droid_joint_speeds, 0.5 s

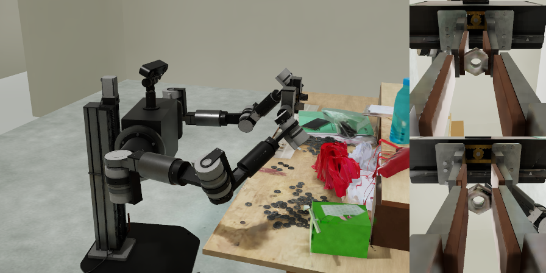R joints 4 63 25 -73 139 47 44, 653 -91 310, 13 99 -9, -2 -8 -100, 11. L joints -4 99 104 46 78 75 -49, 658 -59 307, -13 -99 8, 2 8 100, 19. Torso joints 318. Base. Head -18 22. Camera 569 -1861 802, -13 93 -34, 99 14 0

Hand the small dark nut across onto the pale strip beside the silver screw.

[0.00, 0.00, 0.00, 0.00, 0.00, 0.00, 0.00, 0.92, -0.01, 0.02, 0.00, -0.03, 0.00, -0.01, 0.01, 0.74, 0.000, 0.000, 0.000, 0.000, 0.00, 0.00]
